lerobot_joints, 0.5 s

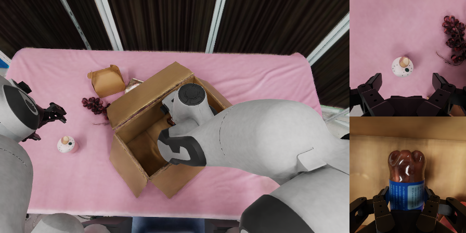R joints 17 14 8 -146 -3 162 -60, 422 -49 40, 4 3 -100, 67 -74 0, 55. L joints 72 -27 -53 -153 -30 132 -43, 367 389 176, 0 0 -100, 65 -76 0, 85. Camera 161 -19 855, 36 0 -93, 2 -100 1
{"right_j1.pos": 16.9, "right_j2.pos": 14.1, "right_j3.pos": 7.7, "right_j4.pos": -145.7, "right_j5.pos": -2.9, "right_j6.pos": 162.3, "right_j7.pos": -60.3, "right_grip.pos": 64, "left_j1.pos": 72.0, "left_j2.pos": -26.9, "left_j3.pos": -53.4, "left_j4.pos": -153.4, "left_j5.pos": -29.5, "left_j6.pos": 132.3, "left_j7.pos": -43.1, "left_grip.pos": 100}

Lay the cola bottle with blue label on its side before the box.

{"right_j1.pos": 16.1, "right_j2.pos": -1.2, "right_j3.pos": 9.3, "right_j4.pos": -144.4, "right_j5.pos": 2.1, "right_j6.pos": 145.9, "right_j7.pos": -63.5, "right_grip.pos": 17, "left_j1.pos": 72.1, "left_j2.pos": -26.9, "left_j3.pos": -53.4, "left_j4.pos": -153.4, "left_j5.pos": -29.5, "left_j6.pos": 132.3, "left_j7.pos": -43.1, "left_grip.pos": 100}
